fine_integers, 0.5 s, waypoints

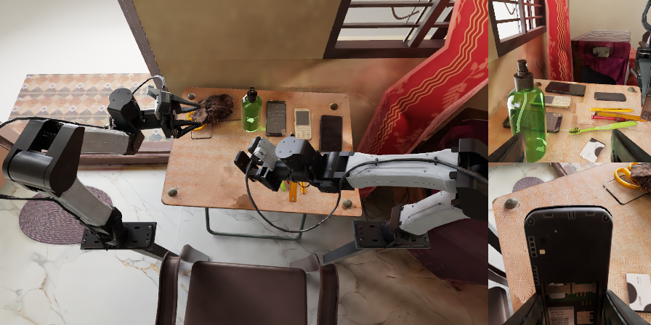R 160 4 138, 31 74 -60, 91 -42 -4, 40. L 297 162 198, 10 -99 -1, -99 -10 2, 58. Camera -151 22 843, 42 1 -91, 0 -100 -1
16034,369,13819,-20589,-12906,-9932,3971,29690,16217,19797,13004,-11493,12621,5789

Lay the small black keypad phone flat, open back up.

16840,-70,8595,-24476,-14682,-5122,2880,29945,16188,20044,13013,-11489,12709,5774
